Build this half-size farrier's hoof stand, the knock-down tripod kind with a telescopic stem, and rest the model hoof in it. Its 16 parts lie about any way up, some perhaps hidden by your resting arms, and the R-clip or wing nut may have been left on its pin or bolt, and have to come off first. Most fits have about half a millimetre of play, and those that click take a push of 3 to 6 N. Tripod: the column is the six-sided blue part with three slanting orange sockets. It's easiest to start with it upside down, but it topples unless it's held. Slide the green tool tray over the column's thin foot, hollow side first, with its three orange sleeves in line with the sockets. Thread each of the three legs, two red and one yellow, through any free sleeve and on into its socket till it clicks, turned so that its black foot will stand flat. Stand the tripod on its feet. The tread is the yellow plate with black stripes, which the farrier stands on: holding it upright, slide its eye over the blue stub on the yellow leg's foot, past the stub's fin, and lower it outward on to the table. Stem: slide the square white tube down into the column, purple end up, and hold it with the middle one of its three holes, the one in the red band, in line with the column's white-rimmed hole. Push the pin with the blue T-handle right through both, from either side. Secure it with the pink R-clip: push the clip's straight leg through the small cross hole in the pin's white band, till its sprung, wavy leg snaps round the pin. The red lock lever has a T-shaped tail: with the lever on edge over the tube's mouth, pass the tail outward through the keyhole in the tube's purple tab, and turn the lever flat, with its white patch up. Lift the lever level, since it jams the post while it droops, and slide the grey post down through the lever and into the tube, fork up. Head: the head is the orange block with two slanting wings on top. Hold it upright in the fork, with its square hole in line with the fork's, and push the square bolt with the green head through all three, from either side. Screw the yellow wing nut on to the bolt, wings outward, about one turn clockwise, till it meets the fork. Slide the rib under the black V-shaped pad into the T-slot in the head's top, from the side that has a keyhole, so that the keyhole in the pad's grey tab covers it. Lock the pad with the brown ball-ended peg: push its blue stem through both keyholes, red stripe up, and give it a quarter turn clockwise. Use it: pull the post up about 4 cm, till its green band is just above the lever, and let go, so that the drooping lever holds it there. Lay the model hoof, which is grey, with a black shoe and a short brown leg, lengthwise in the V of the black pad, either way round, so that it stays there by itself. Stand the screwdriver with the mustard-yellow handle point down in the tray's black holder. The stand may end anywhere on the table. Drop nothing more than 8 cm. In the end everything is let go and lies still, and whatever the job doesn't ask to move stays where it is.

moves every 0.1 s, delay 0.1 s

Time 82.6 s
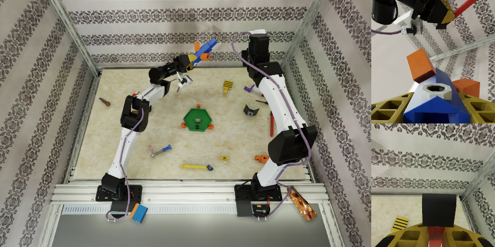C561 R568651420525542588597482481012 L510661425589456506534576555038

R485478487521505526490 L504511510493499502490
R485479487521504526490 L503510509493499502490
R486482485520503527490 L502508507494499501490
R487484484520502527490 L501504504496499500490
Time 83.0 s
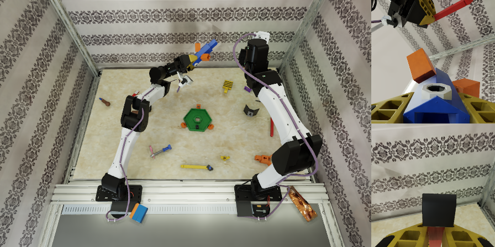C561 R563644415520529594597509477012 L511663426590458508532579552038

R487484483519501528490 L501502502
R488484482519501528490
R488483481519500529490
R489485479518499529490
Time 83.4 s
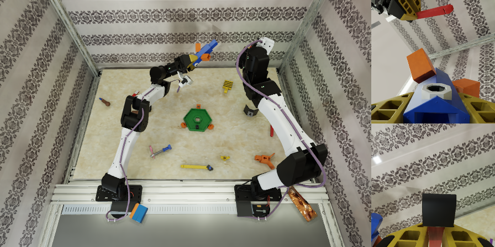C561 R558639409515516598591536480012 L511664427591458509532580551038

R490486478518498529490
R491488478517497529490
R492490479516497529490
R493492480515496528490
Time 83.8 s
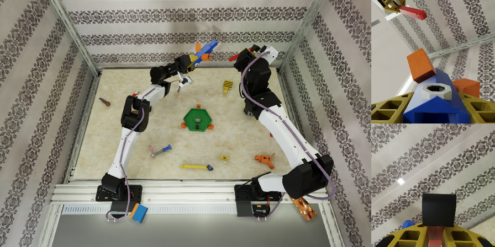C561 R555634402510503599578562490012 L512665427590458510532580550038

R496500489513496524490 L499498499
R498508497511496520490 L499498499
R499512504507497514490 L499498499
R499513507504498509490 L499497499
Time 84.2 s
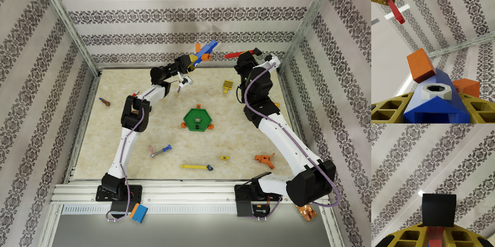C561 R554633398508492599562578501012 L512665427590458510532581550038

R498509506503498505490 L499497499
R498511506501498502490 L499497499
R497516507 L499497499
R497519507497498499490 L499497499
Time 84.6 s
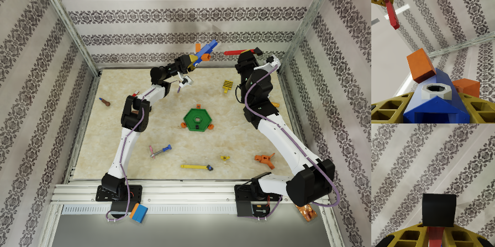C561 R554630398508487599557582506012 L512665427590458510532581550038

R497520507497498499490 L500497498
R497521508496498499490 L500497499
R497518507497498499490 L499497499
R496511505 L499497499
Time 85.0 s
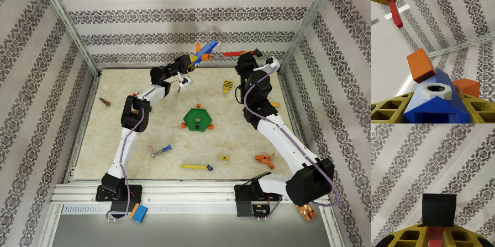C561 R554633399509488599557582505012 L512665427590458510532581550038

R497504502 L499497499
R498499500 L500497499
R499498500 L500497499
L499497499
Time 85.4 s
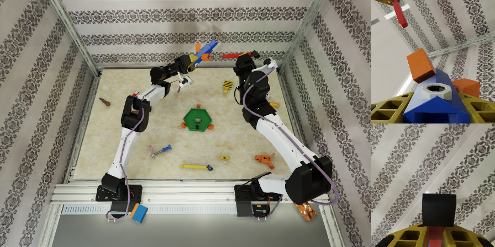C561 R553636399507489599557582505012 L512665427590458510532581550038

L500498499
L500498499
L500498499
L500498499
R501501500 L500498499
R501502501 L500498499
R500503501500500499490
R498504502
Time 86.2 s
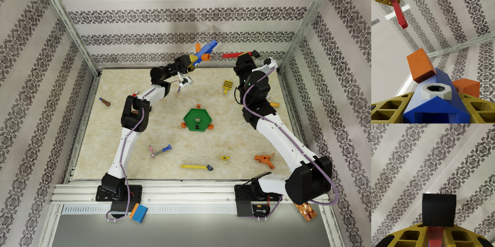C561 R554635400507489599557582505012 L511665427590458510532580550038

R495505503
R494505503
R493504502
R495503501
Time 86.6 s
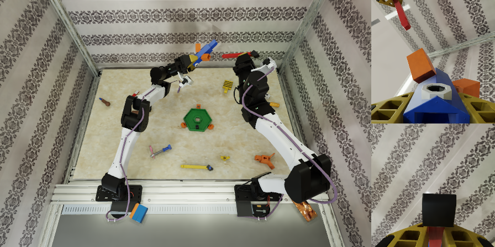C561 R553637401507489599557582505012 L511665427590458510532580550038

R495502500
R496502500
R496501499
R497501499
